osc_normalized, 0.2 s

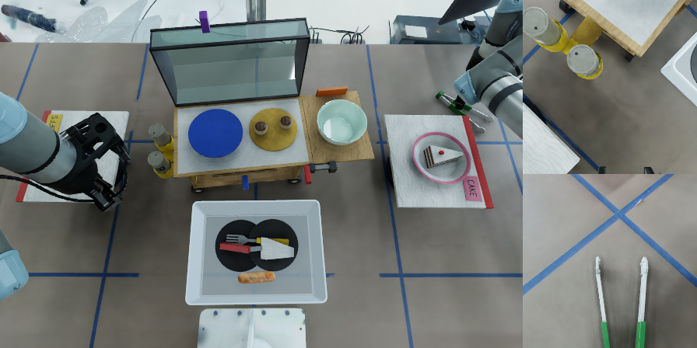R 699 -683 45, -18 -19 -96, -71 70 0, 61. L 355 283 242, 0 0 -100, -73 -68 0, 36. Camera 177 -26 811, 35 -1 -94, -2 -100 0

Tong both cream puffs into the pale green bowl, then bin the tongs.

[-0.002, -0.001, -0.071, 0.000, 0.000, 0.000, -0.42, 0.000, 0.000, 0.000, 0.000, 0.000, 0.000, 0.18]
